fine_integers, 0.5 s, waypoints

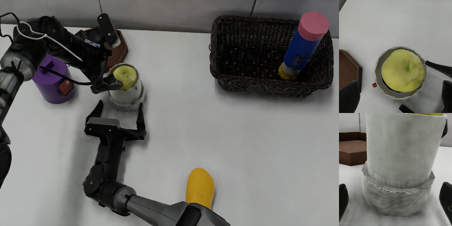R 438 136 30, 99 -7 -12, -5 -99 12, 99. L 472 149 158, 23 -44 -87, -89 -46 0, 84. Camera 16 -16 951, 41 3 -91, 7 -100 0
43839,13598,3005,22635,597,19958,9870,47225,14897,15755,23896,-14572,6378,8432

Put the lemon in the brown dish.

43866,13589,2999,22633,571,19969,9977,48208,12518,11917,23923,-14568,6476,8473
